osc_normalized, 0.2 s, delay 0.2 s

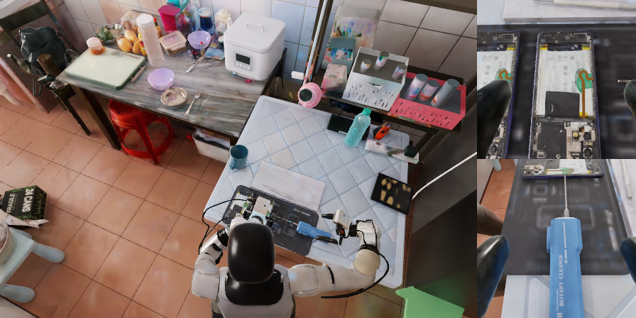R 222 -268 113, 32 81 -49, 92 -39 -5, 81. L 299 -48 96, 69 -29 -67, -40 -91 -2, 82. Camera -160 27 1158, 55 1 -83, -1 -100 -2

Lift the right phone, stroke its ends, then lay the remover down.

[-0.005, -0.005, 0.000, -0.001, 0.002, -0.004, -1.00, -0.001, -0.002, 0.000, 0.000, 0.000, 0.000, -1.00]
